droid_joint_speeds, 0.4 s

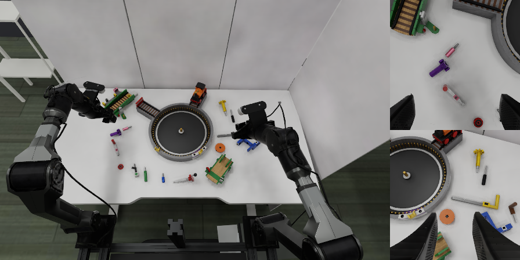R joints 13 65 -58 5 46 -8, 303 -216 280, 64 25 -73, 35 -94 -1, 33. L joints 5 92 -80 -11 65 26, 372 300 210, 28 -16 -95, -30 -95 7, 79. Camera -106 -36 939, 51 -2 -86, 1 -100 3

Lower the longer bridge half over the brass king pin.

[-0.03, -0.06, -0.08, -0.11, 0.08, 0.17, 0.66, 0.01, 0.43, -0.42, -0.05, 0.01, 0.18, 0.21]
